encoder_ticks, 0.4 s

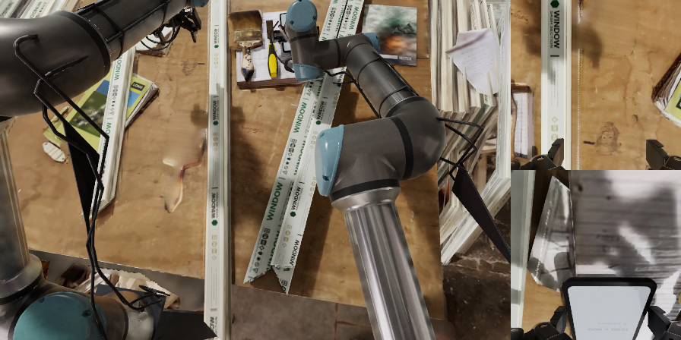R joints 108 -8 29 -147 -94 6, 934 81 29, 57 12 -81, -20 98 0, 87. L joints 84 -47 69 -112 -90 -18, 762 399 164, 0 0 -100, -20 98 0, 88. Camera 73 -2 866, 40 15 -91, 16 -98 -9
3282,1956,2382,378,977,2114,87,3001,1517,2833,773,1024,1845,88

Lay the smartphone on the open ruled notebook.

3285,1903,2415,400,976,2117,88,3001,1517,2833,773,1024,1845,88
